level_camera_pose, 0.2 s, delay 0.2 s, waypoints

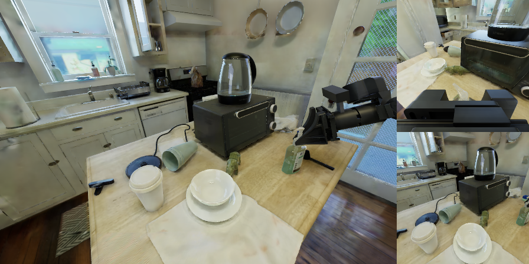R 323 271 415, -88 38 30, 33 2 94, 24. Camera 398, -3 46 89, 100 7 0
R581568354412538530533502594024

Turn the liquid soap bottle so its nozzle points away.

R581564353429537559564501577000
